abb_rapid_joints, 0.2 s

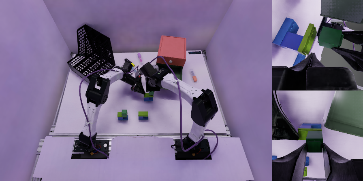R joints 40 101 86 -51 16 34, 321 -71 129, 48 4 -88, 5 -100 -1, 31. L joints -25 134 100 -43 70 -16, 327 -24 85, -32 -88 -35, -9 -34 94, 0. Camera -185 8 952, 52 2 -86, 0 -100 -2
T_ROB_R: MoveAbsJ [39.8,101.4,86.3,-51.1,16.3,34.1], vmax, fine, tool0;
T_ROB_R: g_MoveTo 30.6;
T_ROB_L: MoveAbsJ [-25.0,133.7,99.7,-42.6,69.5,-15.8], vmax, fine, tool0;
T_ROB_L: g_MoveTo 0.0;

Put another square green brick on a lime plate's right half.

T_ROB_R: MoveAbsJ [39.9,101.0,83.0,-48.4,16.2,34.3], vmax, fine, tool0;
T_ROB_R: g_MoveTo 17.3;
